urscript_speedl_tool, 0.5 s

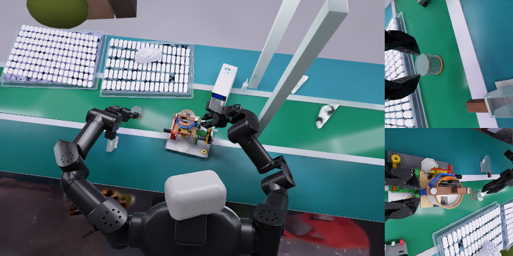R 51 1204 465, -58 79 18, 26 -3 97, 18. L -342 1307 563, 20 87 46, -91 0 41, 43. Camera 1389, 0 94 34, 100 0 0

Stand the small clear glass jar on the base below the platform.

speedl(in_tool([0.000, 0.000, 0.000, 0.00, 0.00, 0.00]), a=5) # right
rq_move(203) # right
speedl(in_tool([0.000, 0.000, 0.000, 0.00, 0.00, 0.00]), a=5) # left
rq_move(44) # left
